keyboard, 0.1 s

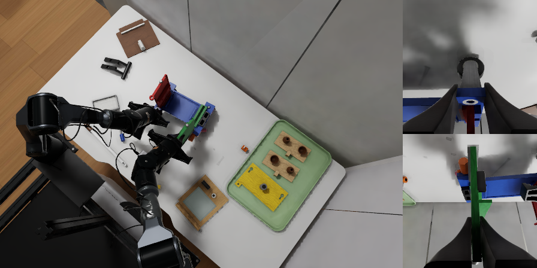R -75 1015 211, 40 72 57, -81 -1 58, 8. L -177 1130 338, 24 87 43, -87 -1 49, 30. Camera 1191, 0 98 22, 100 0 0

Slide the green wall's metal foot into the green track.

R> x8 L> x30
